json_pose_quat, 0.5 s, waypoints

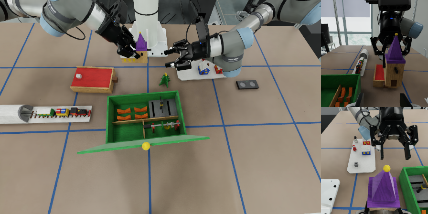R 330 -44 247, 0 65 -76, 100 -1 -1, 45. L 370 79 245, 0 -94 -34, -100 0 1, 66. Camera 804 7 707, -41 7 -91, 6 100 5
{"right": {"position": [0.330, -0.044, 0.247], "rotation": [0.245, -0.667, -0.661, -0.242], "gripper": 0.045}, "left": {"position": [0.370, 0.079, 0.245], "rotation": [0.410, 0.580, -0.576, 0.405], "gripper": 0.066}}

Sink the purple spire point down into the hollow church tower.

{"right": {"position": [0.330, -0.043, 0.246], "rotation": [0.243, -0.663, -0.667, -0.239], "gripper": 0.005}, "left": {"position": [0.344, 0.078, 0.263], "rotation": [0.478, 0.524, -0.526, 0.470]}}
